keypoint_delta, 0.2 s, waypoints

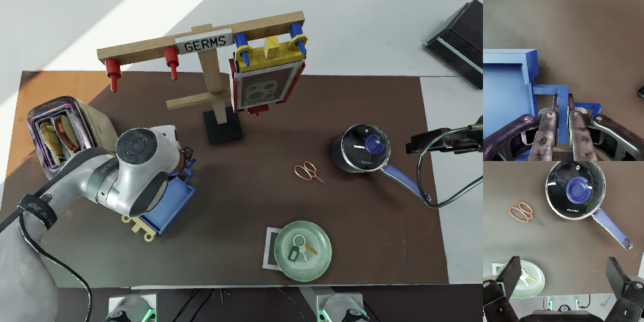R 390 393 84, 5 100 1, 100 -5 -1, 89. L -189 699 83, -3 100 0, 62 1 78, 12. Camera 763, 2 99 15, 100 -2 0

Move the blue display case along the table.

L529496477497500491510500512
